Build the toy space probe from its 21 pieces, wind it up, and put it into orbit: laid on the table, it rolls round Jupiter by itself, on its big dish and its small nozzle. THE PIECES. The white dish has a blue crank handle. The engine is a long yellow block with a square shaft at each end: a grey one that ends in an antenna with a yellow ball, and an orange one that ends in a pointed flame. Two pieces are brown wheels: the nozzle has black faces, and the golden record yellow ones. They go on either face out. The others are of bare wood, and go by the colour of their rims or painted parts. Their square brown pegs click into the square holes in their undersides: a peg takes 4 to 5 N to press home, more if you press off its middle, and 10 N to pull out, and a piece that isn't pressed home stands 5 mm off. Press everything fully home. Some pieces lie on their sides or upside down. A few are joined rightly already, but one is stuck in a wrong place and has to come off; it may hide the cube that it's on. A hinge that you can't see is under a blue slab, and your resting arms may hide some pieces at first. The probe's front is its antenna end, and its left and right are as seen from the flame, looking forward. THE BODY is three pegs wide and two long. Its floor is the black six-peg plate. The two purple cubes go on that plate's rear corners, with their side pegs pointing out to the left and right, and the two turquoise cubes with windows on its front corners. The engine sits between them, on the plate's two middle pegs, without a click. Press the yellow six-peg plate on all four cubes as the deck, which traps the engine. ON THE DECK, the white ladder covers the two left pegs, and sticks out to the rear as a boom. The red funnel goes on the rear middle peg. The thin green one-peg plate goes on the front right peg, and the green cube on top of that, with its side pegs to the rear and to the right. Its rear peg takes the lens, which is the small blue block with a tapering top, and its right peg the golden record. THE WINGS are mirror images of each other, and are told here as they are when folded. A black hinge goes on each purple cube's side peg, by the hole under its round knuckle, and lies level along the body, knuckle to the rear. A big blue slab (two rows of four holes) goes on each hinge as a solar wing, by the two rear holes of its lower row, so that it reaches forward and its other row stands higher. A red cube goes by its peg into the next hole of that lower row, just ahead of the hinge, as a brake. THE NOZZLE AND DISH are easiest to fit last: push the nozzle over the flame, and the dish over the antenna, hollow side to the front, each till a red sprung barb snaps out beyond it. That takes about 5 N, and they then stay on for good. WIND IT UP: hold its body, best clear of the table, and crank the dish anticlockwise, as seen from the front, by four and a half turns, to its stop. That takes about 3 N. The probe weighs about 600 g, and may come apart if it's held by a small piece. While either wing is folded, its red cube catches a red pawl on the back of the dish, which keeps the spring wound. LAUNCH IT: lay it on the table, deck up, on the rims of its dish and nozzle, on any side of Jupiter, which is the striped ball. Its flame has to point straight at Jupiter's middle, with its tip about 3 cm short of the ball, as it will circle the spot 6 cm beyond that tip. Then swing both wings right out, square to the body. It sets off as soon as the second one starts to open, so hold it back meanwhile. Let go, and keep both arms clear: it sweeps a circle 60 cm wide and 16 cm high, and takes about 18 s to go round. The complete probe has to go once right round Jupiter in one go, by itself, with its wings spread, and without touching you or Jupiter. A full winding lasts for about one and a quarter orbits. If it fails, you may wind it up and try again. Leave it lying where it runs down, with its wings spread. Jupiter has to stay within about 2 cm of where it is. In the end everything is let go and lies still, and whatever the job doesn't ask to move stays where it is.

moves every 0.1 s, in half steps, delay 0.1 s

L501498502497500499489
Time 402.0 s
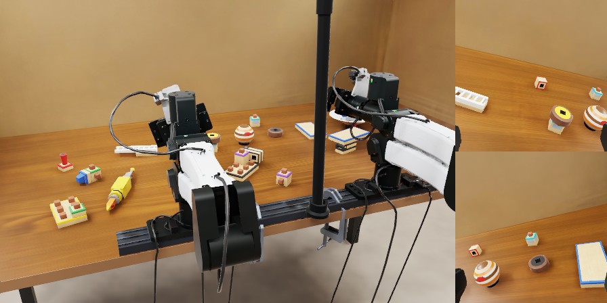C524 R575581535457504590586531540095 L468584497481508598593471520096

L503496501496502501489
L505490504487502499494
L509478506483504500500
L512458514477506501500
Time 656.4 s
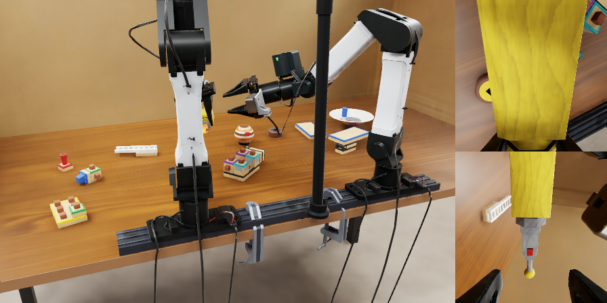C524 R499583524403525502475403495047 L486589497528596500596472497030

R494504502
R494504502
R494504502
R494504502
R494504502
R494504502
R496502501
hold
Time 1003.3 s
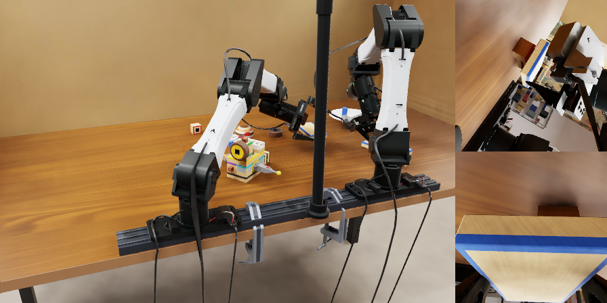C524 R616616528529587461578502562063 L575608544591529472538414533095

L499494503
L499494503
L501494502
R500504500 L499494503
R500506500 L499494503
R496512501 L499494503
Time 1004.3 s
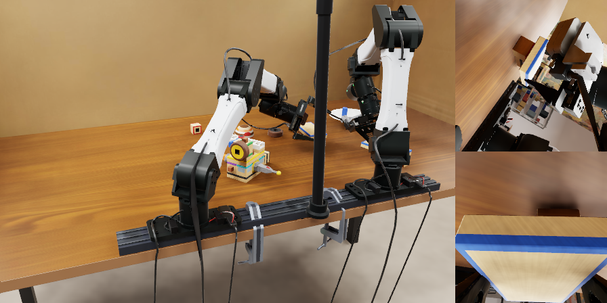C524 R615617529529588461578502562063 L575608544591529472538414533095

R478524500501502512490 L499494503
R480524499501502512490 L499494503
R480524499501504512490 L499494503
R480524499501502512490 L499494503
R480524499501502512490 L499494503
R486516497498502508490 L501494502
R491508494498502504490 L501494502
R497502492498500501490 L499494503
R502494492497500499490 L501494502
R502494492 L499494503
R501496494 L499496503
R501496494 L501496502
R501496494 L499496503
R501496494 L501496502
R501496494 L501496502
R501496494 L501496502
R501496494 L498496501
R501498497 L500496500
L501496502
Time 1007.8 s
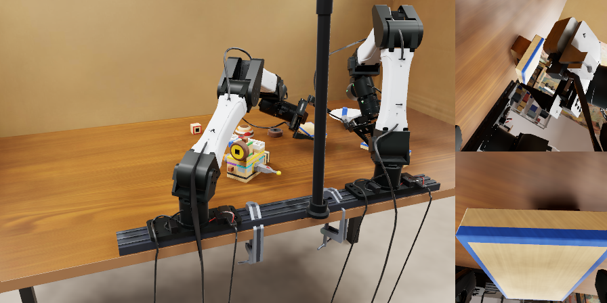C524 R615616529529587461578502562083 L575607544592529472537413532095

R493476514 L465492512504490517500
R489462530508500497500 L445490518510484525500
R481452537512500499500 L426490523511480531500
R480444535519502499500 L406494525510476537500
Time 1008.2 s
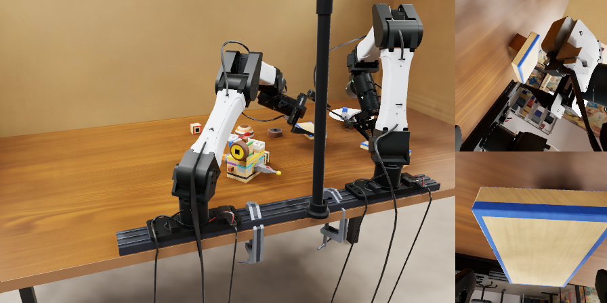C524 R615612529529586459578504563083 L572602543590535475541414531095

R482440534524504500500 L398498524511476541500
R485452527522506500500 L418510517509482535500
R482448527530506501513 L420512513509484535500
R480442523536508502513 L412516506506482537500
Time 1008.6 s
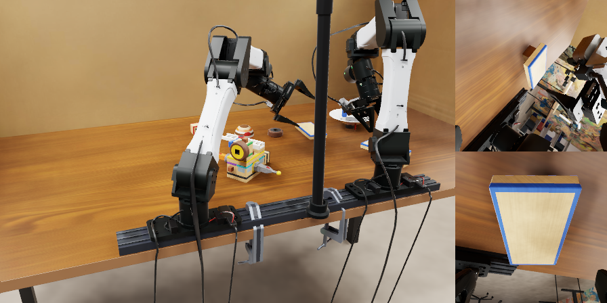C524 R613604532529590467578498563086 L560597546586549487551419530095

R478430525544510504506 L413516504505482535500
R476426529548510506500 L417512506505484533500
R474432532549512508500 L436516505502488525500
R470436537548512511500 L453524503501492519500
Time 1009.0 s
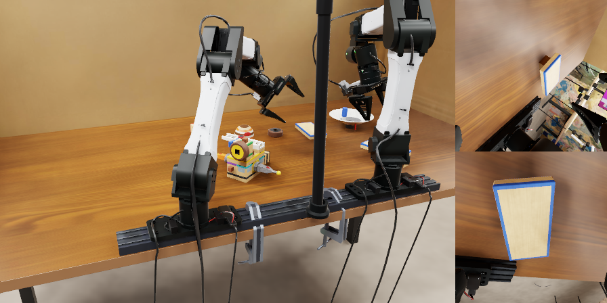C524 R611593534527595487579486559095 L550594546579561495559425531095

R464440546548514513500 L465530502497494514500
R461442556550516517500 L472530502495496511500
R453444563548516521500 L475524502497496509500
R450444568546518522500 L478522503496496508500
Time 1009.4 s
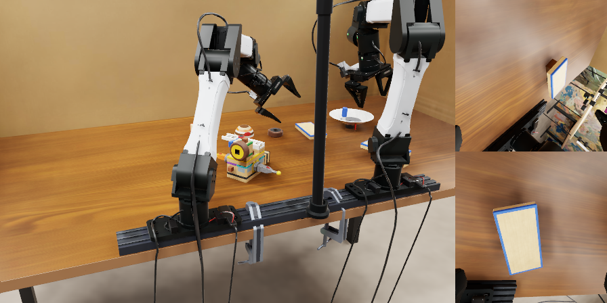C524 R607584539522597509583476550095 L548595545577564496561427530095

R444448577541516525500 L478522503496496508500
R440454579538516527500 L479522505496496508500
R450464565529514524500 L479522505496494508500
R448478566521512524500 L479522505497494507500
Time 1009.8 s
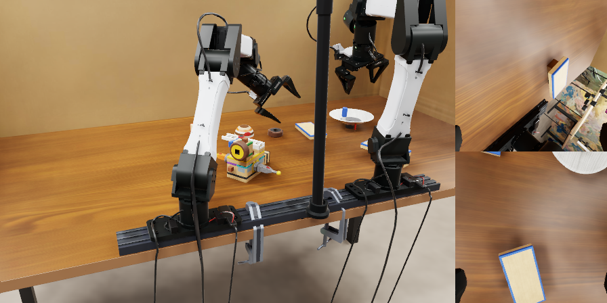C524 R599577550514595530588475540095 L548595545577564496562428530095

R444486577520512525500 L479522505496496508500
R443490580517510525500 L479520505496496508500
R442504578511510524500 L481518508497496507500
R441510581509510523500 L482518510499496506500
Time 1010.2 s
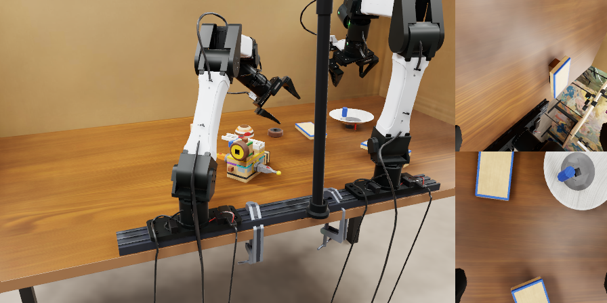C524 R594575558507592538592479534095 L547595545576564496562428531095

R440518579506510523500 L481518508497494507500
R442532575500510522500 L481518508497494507500
R444540574499510520500 L481518508497496507500
R446548573495508518500 L481518508497496507500
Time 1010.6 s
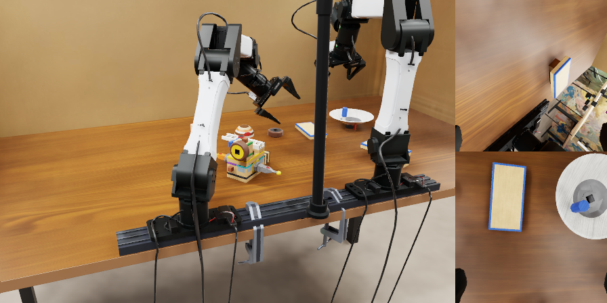C524 R586579570500591541595487530095 L547595545576564496562428531095

R452558564493506514500 L481518508497496507500
R454564560492506513500 L481518508497494507500
R456570556491506511500 L481518508497496507500
R466548542494506509500 L481518508496496505500
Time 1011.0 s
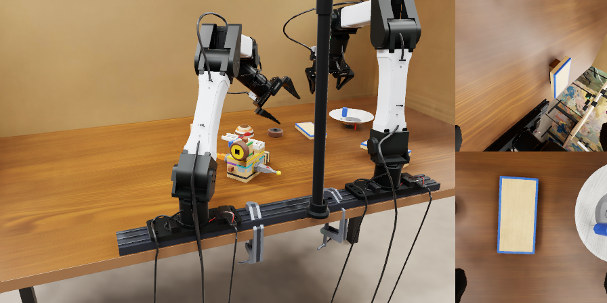C524 R581588578496593537596492528095 L547595545576564496562428531095

R470552537493504507500 L481516508496496505500
R470552537493504507500 L481516508499496506500
R469560540492504506500 L482516510499496506500
R473556531492504506500 L481518508496496505500
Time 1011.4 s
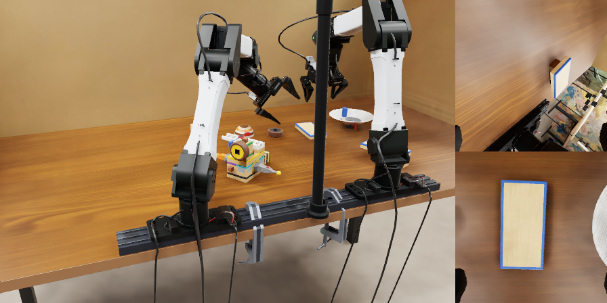C524 R578598582495595531596496527095 L547595545576565496562428531095

R475544527495504506500 L481518508496496505500
R476534526496504505500 L481516508497496507500
R476532526498502504500 L481516508499496506500
R478532525 L482516510499496506500
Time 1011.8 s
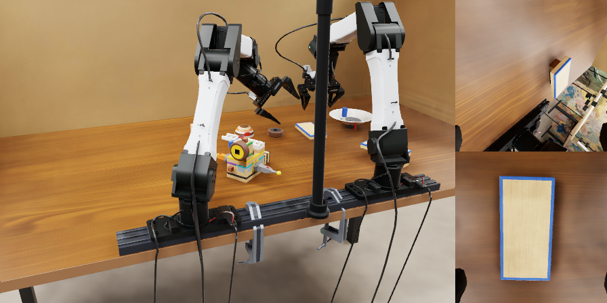C524 R577605584495596527597497526095 L547595545576565496562428531095

R480528523499502506500 L481516508496496505500
R482528520498502504500 L481516508496496505500
R481528518496502505500 L481516508499496506500
R482528520 L482516510499496506500
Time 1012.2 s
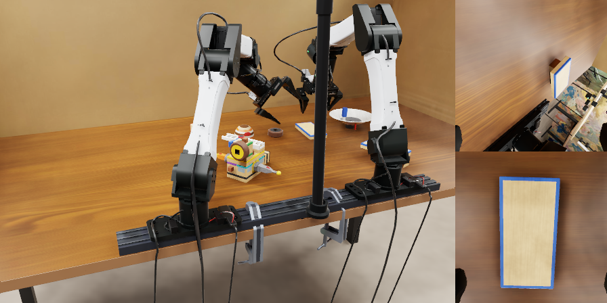C524 R576608585495597525596498526095 L547595545576565496562428531095

R480524521 L481518508496496505500
R482518520 L481518508496496505500
R484516516 L481516508497496507500
R484514516 L482516510499496506500
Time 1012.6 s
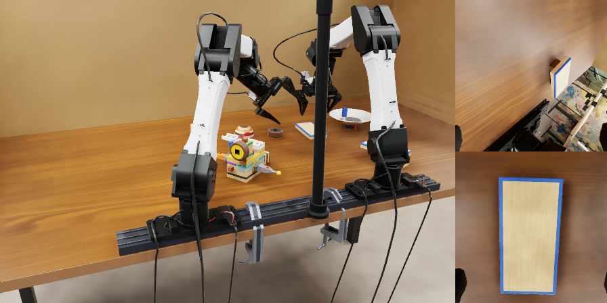C524 R576609585495597524597498526095 L547595545576565496562428531095

R484514516 L482516510499496506500
R484514516 L481516508497496507500
R484514516 L481516508497496507500
R486512512 L482516510499496506500
R491504508 L482516510499496506500
R496498505 L481516508497496507500
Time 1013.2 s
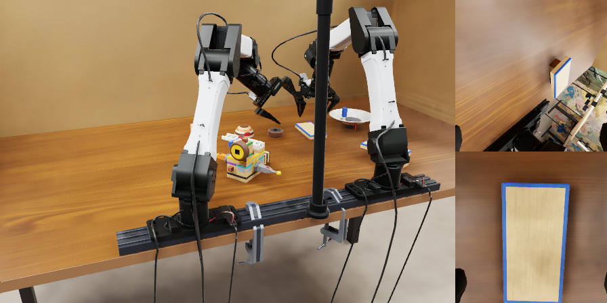C524 R574612586494597524597500526095 L547595545576565496562428531095

R497496507 L481516508497496507500
R499498506 L482516510499496506500
R499498506 L482516510499496506500
R498498504 L481518508497496507500
R498500504 L481518508497496507500
R498498504 L481516508497496507500
R498500504 L482516510499496506500
R498498504 L482516510499496506500
R498498504 L481516508497496507500
R498498504 L481516508497496507500
R498498504 L482516510499496506500
R499502506 L482516510499496506500
R499504506 L481516508497496507500
R499512506 L481518508497496507500
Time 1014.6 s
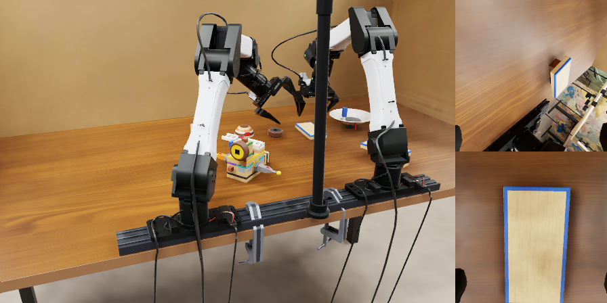C524 R574611587493597525597500525095 L547595545576565496562428531095

R498518508 L482516510499496506500
R498528508 L482516510499496506500
R498536508 L481516508497496507500
R498542508 L481518508497496507500
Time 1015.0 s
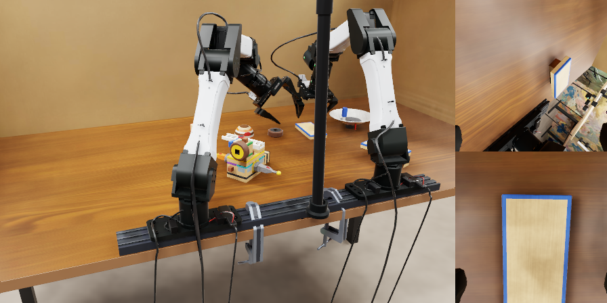C524 R573613589493596526597500525095 L547595545576565496562428531095

R499546506 L482516510499496506500
R502538499 L482516510499496506500
R502534496 L481516508496496505500
R501530494 L481518508496496505500
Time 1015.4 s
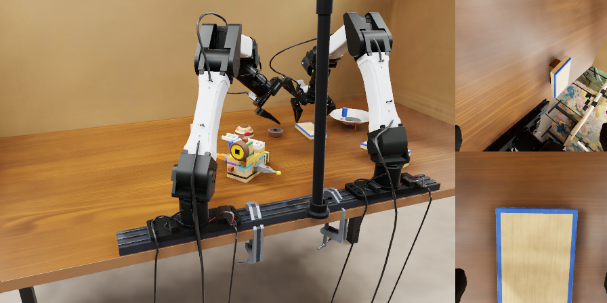C524 R573619592493596526597500525095 L547595545576565496562428531095

R503534493 L482516510499496506500
R503534491 L482516510499496506500
R504534488494502499500 L481516508497496507500
R504534488494502499500 L481516508497496507500
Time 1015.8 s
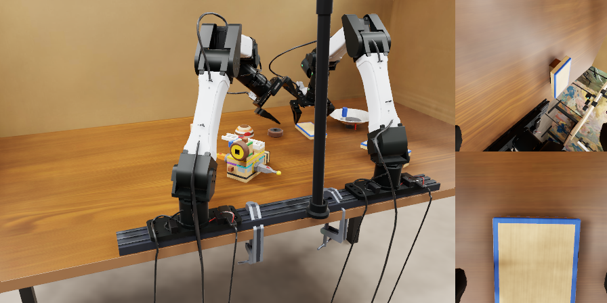C524 R572621593493596528597500525095 L547595545576565496562428531095

R504534485493500497500 L482516510499496506500
R505534482492500498500 L482516510499496506500
R505530482492500498500 L481518508497496507500
R505526482493500497500 L481518508497496507500
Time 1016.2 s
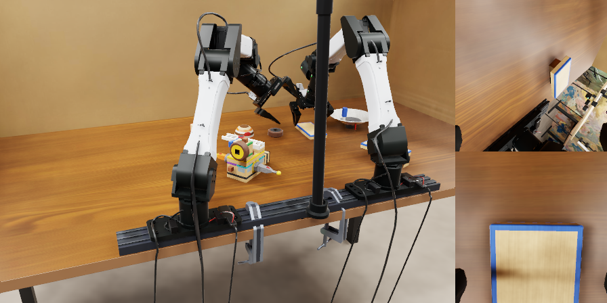C524 R572623594493596528597500525095 L547595545576565496562428531095

R505524482493500497500 L481516508497496507500
R505522482493500497500 L482516510499496506500
R506522481493500497500 L482516510499496506500
R506522481493500497500 L481516508497496507500
R506522481493500497500 L481516508497496507500
R506522481493500497500 L482516510499496506500
R506522481493500497500 L482516510499496506500
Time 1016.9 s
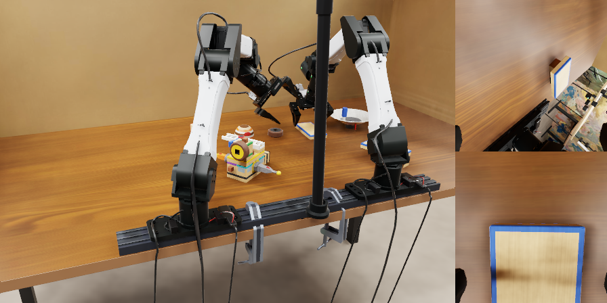C524 R572623594493596528597500525095 L547595545576565496562428531095

R504516485493500497500 L481516508497496507500
R504510492 L481518508497496507500
R502506496 L482516510499496506500
R502504496 L482516510499496506500
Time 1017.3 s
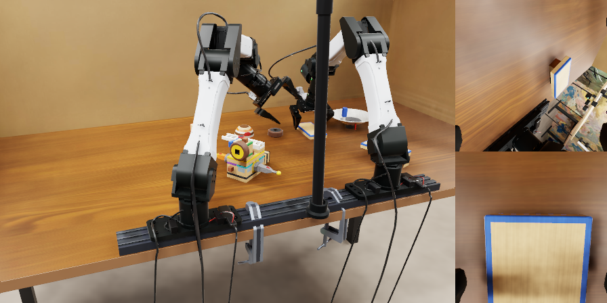C524 R572625592493596526597500525095 L547595545576565496562428531095

R502502496 L481518508496496505500
R502502496 L481516508497496507500
R502502496 L481516508497496507500
R502502496 L482516510499496506500
R502502496 L482516510499496506500
R502502496 L482516510499496506500
L481516508497496507500
L481518508496496505500
L482516510499496506500
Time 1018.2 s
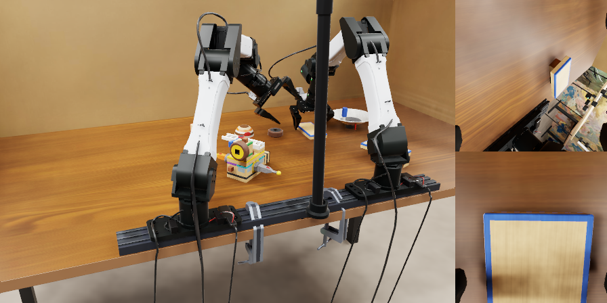C524 R572626592493597525597500525095 L547595545576565496562428531095

L482516510499496506500
R500500500500500500460 L479514512500494507470
R500500500500500500460 L478510515503494508470
R500500500500500500460 L472502524510494510485
R500500500500500500460 L465494534516492513500
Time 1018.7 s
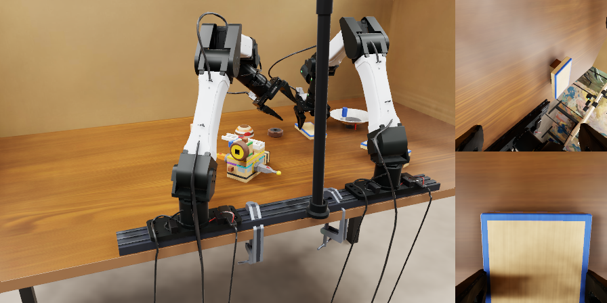C524 R572626592494597525597500525063 L547595545576565496563429531066

R500500500500500500460 L453486549527490518500
R502500499500500500460 L445478562536488521500
L434480569542486527500
L427486574543484531500
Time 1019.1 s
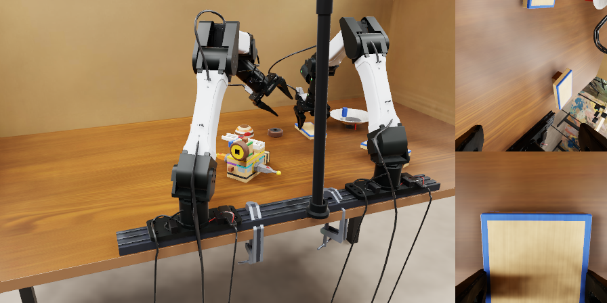C524 R572626592494597525597500525063 L543593550572569507566429524066

R502494499 L417502573538482535500
R502486499 L410518571533480538500
R500468500 L402530569531478542500
R499450503 L400536566529476543500
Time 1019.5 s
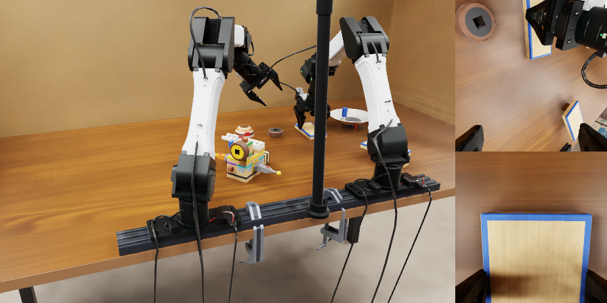C524 R572626591494597524597500525063 L535589561562573528573433512066

R500446507 L393538560526474545500
R497444517509500503490 L390540558524472546500
R494446523514500503490 L410534539515478536500
R494446526515500504490 L407534537513478537500
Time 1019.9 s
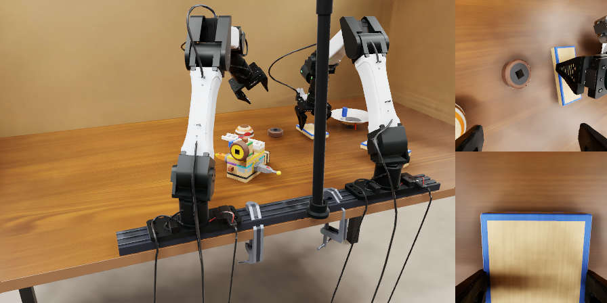C524 R573625589495598519597500525063 L524591570546576546583445509066

R494446526515500504490 L401532539516476538500
R494446526515500504490 L413530532512478533500
R495446528515500504490 L403534528512476535500
R495446528515500504490 L395534530513474537500
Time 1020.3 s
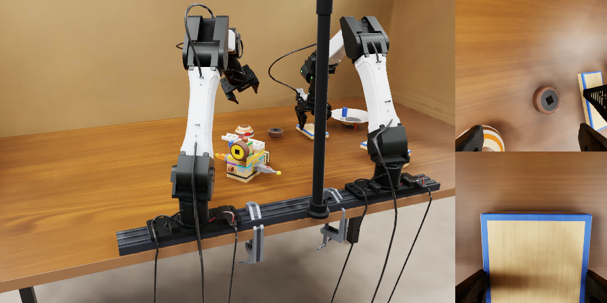C524 R573625588495598519597500525063 L515593575533576556588454511066

R495446528515500504490 L408530524508476533500
R495448528515500504490 L399536518506474534500
R495448528517500503490 L393538520509472538500
R495448528517500503490 L404540512505474533500
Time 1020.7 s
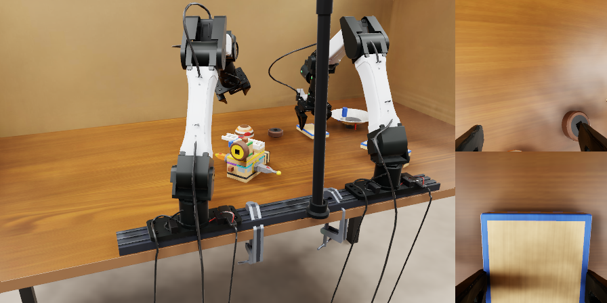C524 R573625588495598518597500525063 L506595579520575563592463514066

R495448528515500504490 L398546506502472535500
R494448526515500504490 L395552502501470538500
R495448528515500504490 L402552499500472536500
R495448528515500504490 L404558490496474534500
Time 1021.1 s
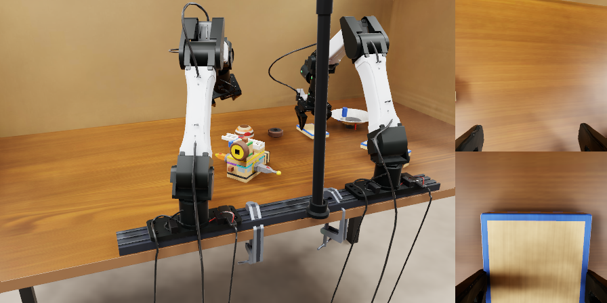C524 R573625588495598518597500525063 L495599581502572569595476522066

R495448528517500503490 L409560487494476531500
R495448528517500503490 L414564484493478529500
R495448528515500504490 L427558485492480524500
R494448526515500504490 L436556483490482521500
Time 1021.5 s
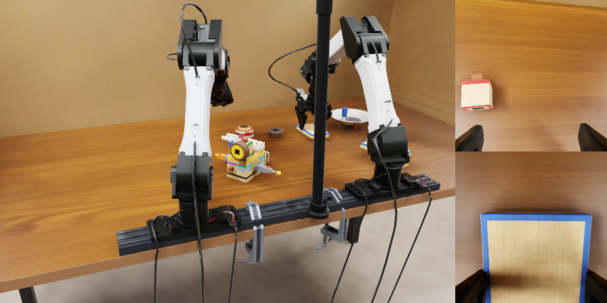C524 R573625588495598518597500525063 L487604581489571570595486529066

R495448528515500504490 L444556485491484518500
R495448528515500504490 L445556484490484517500
R495448528515500504490 L448558484488484515500
R495448528515500504490 L450558483490486514500
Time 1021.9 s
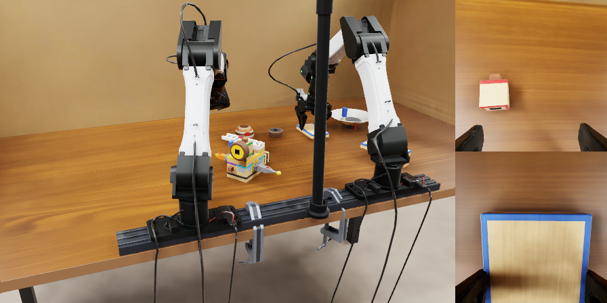C524 R573625588495598518597500525063 L483606580483570569594491532066

R495448528517500503490 L453560484490486514500
R495448528517500503490 L455564480487486513500
R496452522514500503490 L456562482487486513500
R496454522514500503490 L458558485488488511500
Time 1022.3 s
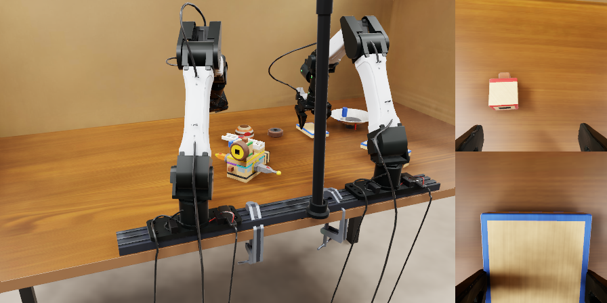C524 R573624589495598519597500525063 L481607579480569569594493534066

R496454522515500504490 L461558485488488511500
R496454522514500503490 L463556489488490511500
R495454521512500504490 L465556488488490508500
R496456522514500503490 L467556486488490508500
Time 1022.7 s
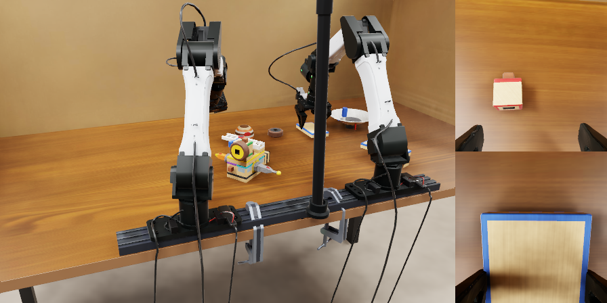C524 R573624589495598519597500525063 L480608579478569569594495535066

R495456521514500503490 L467556486488490508500
R496458519512500504490 L467556486488490508500
R496458519512500504490 L467556486488490508500
R496458519512500504490 L467554486488490508500
R496458519512500504490 L467554486488490508500
R496458519512500504490 L468554488488490508500
R497462517511500502490 L465554488488490508500
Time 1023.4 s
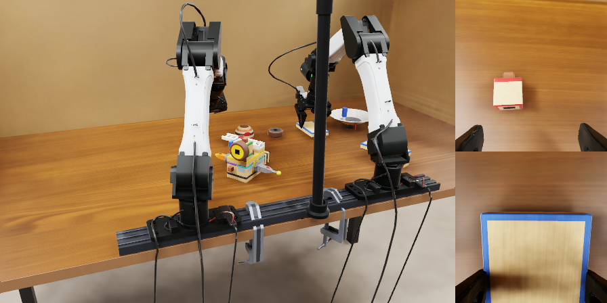C524 R573623590495598521597500525063 L480608579478569569594495535066

R498474511508500502490 L465554488488490508500
R499488506 L468554488488490508500
L468554488488490508500
L468554488488490508500
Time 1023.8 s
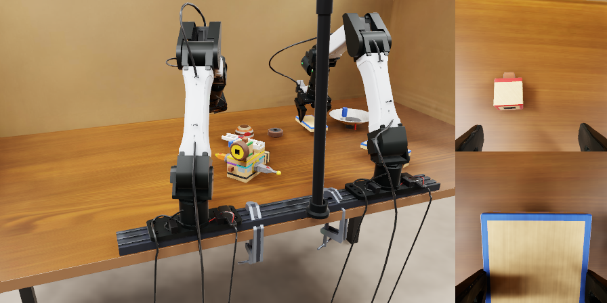C524 R573619591494597524597500525063 L480608579478569569594495535066

L468554488488490508500
R500500500 L500500500500500500500
L500500500500500500500
L503494501
L503494501
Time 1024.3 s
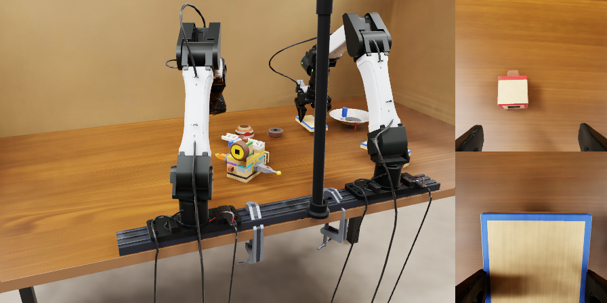C524 R573619591494597524597500525063 L479609578477570568593496536066

L503494501
L503494501
L504494502
L503494501
L503494501
L503494501
L503494501
R501504497 L503494501
R501504497 L503494501
R501502497 L503496501
R501504497 L503496501
R501504497 L501496502
R501504497 L501496502
R501504497 L501496502
R501504497 L501496502
R501504497 L501496502
R501504497 L501496502
R501504497 L501496502
R501504497 L500496500
R501504497 L500496500
R501504497 L500496500
R501502497 L500496500
R501502497 L500496500
L498496501
L500496500
L500496500
L500496500
L500496500
L500496500
L500496500
L500496500
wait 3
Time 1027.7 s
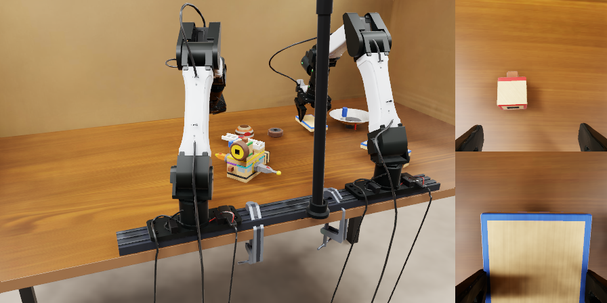C524 R572618591494597525597500525063 L479609578477569568593496535066

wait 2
L496510498498498501500
R500502500 L491518497495498503500
L488526493493496504500
L486530493493496504500
L484534491492494506500
R500504500 L482540491492494506500
L479542490489494505500
L477548491489494505500
L477548491489492505500
